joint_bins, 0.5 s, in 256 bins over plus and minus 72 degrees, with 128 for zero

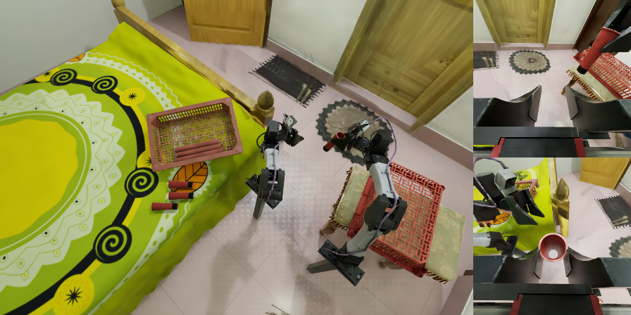R joints 31 111 94 -2 -59 -6, 362 140 273, -2 99 -17, 98 -1 -18, 39. L joints 40 54 24 23 62 -6, 291 295 213, 92 -38 -6, -36 -91 23, 53. Camera -429 23 1220, 34 35 -87, 72 -70 0

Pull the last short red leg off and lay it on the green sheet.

128 128 128 128 128 128 0 97 143 124 162 125 124 182
